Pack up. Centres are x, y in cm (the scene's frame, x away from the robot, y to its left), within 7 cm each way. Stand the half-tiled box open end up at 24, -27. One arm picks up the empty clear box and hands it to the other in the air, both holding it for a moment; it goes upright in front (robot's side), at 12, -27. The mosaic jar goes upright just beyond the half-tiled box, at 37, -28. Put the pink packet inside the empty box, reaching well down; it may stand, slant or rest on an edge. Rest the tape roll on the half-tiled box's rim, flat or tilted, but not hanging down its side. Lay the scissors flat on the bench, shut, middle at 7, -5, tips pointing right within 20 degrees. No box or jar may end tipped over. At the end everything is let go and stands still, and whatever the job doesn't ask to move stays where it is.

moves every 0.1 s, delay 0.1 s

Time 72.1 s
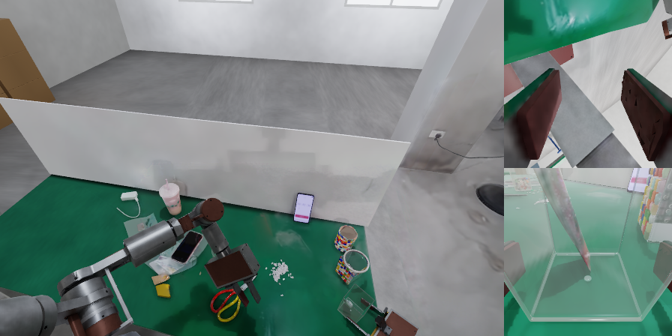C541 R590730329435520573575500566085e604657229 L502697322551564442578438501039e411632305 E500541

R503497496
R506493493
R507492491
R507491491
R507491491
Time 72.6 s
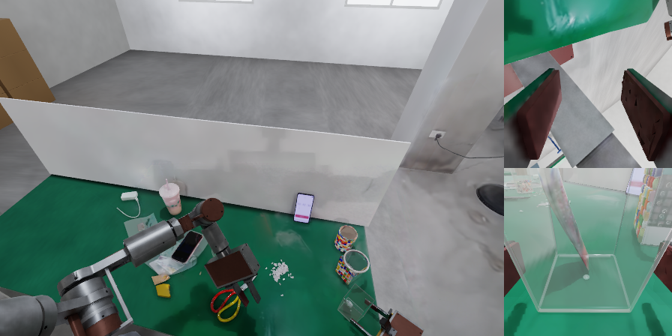C541 R593727326435520573575500566085e604657225 L502697322551564442578438501039e411632305 E500541

R505494494
R505494493
R507492492
R507492491
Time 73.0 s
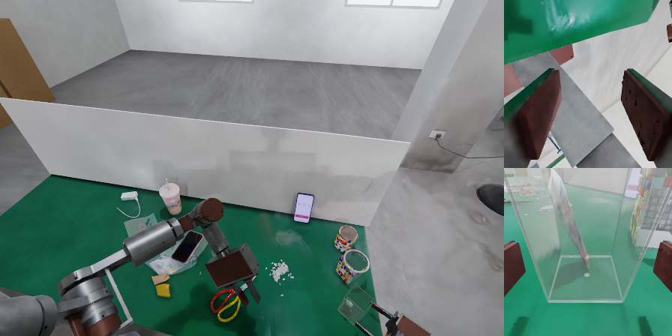C541 R595724324435520573575500566085e604656222 L502697322551564442578438501039e411632305 E500541

R508492491
R507492491
R505494494
R502498497
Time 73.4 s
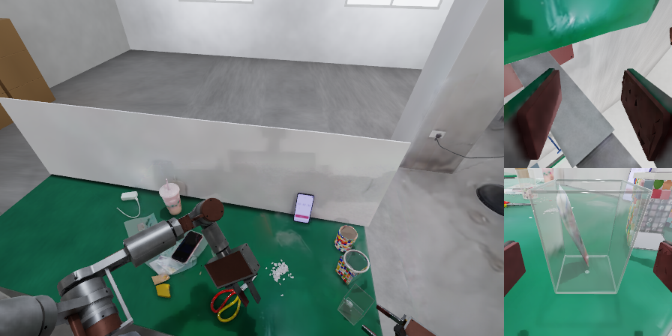C541 R598721321435520573575500566085e604655218 L502697322551564442578438501039e411632304 E500541

hold
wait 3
L500502500501500500500e499502498
L502508501504500499500e499506494
L504517502507500498500e500511489
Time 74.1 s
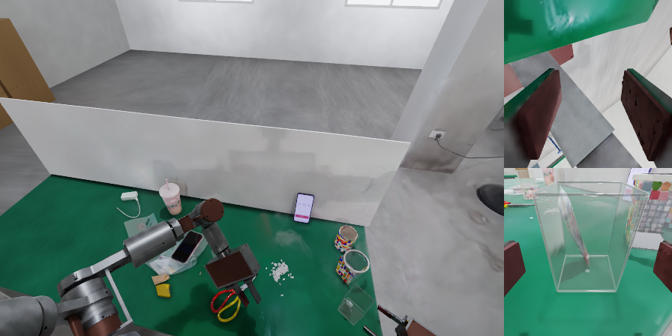C541 R598721320435520573575500566085e604655217 L502698321552564443578437500039e411633303 E500541

L506524503511500497500e500515483
L507529504515501496500e500519477
L507532506518501495500e501522472
L507533509520501496500e501523468
